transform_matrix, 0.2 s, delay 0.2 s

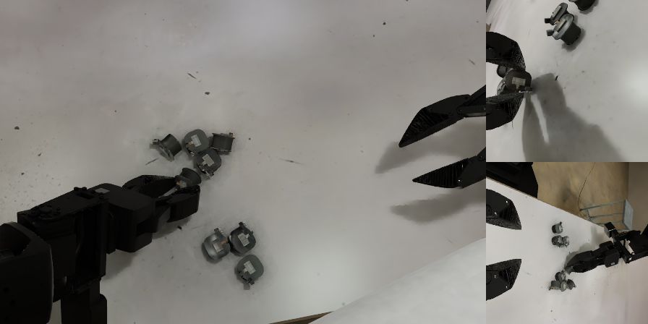R 335 -191 148, -7 81 -58, 100 9 0, 41. L 390 90 25, 38 -55 -74, 53 79 -31, 32. Camera 149 51 827, 31 -6 -95, -19 -98 0
right matrix: -0.058 0.996 -0.074 0.335 0.576 0.094 0.812 -0.191 0.815 0.004 -0.579 0.148; gripper: 0.041
left matrix: -0.759 0.527 0.383 0.390 0.273 0.791 -0.547 0.090 -0.591 -0.311 -0.744 0.025; gripper: 0.032

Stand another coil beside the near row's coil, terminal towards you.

right matrix: -0.058 0.996 -0.074 0.335 0.577 0.093 0.811 -0.191 0.815 0.004 -0.580 0.148
left matrix: -0.830 0.444 0.337 0.383 0.219 0.816 -0.535 0.090 -0.512 -0.371 -0.775 0.078; gripper: 0.021
